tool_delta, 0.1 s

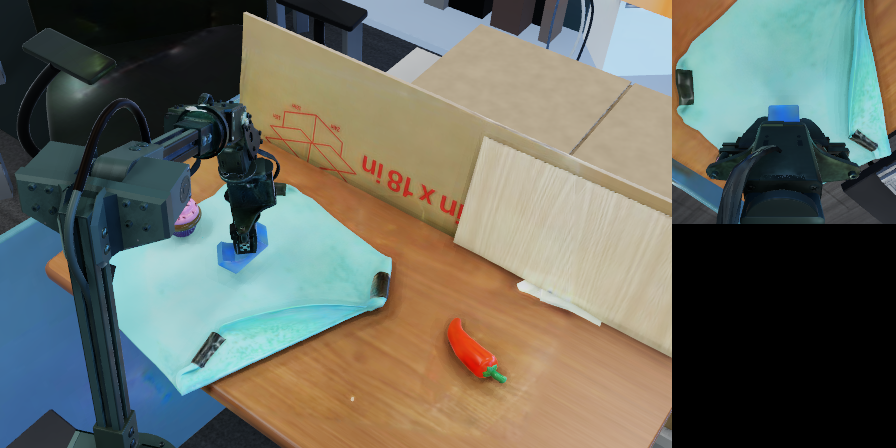R -99 666 640, 4 100 4, 11 3 -99, 30. Camera 732, 0 71 70, 100 0 0

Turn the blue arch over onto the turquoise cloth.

R504499506499480501490
